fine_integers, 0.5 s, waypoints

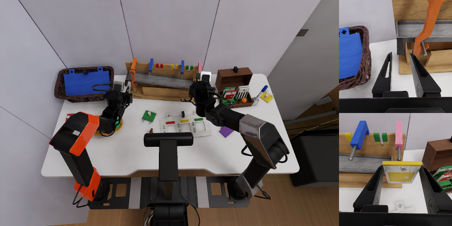R 409 -149 216, 94 -9 -34, -10 -100 0, 56. L 449 217 137, 96 -6 -26, -9 -99 -11, 28. Camera -113 -1 855, 50 -1 -87, -1 -100 0
40880,-14914,21597,25210,-1208,17737,5558,44916,21681,13656,-24586,2134,-18984,2788

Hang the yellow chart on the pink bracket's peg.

42564,-14683,21435,25396,-1264,17558,1489,44918,21686,13654,-24586,2136,-18983,2840
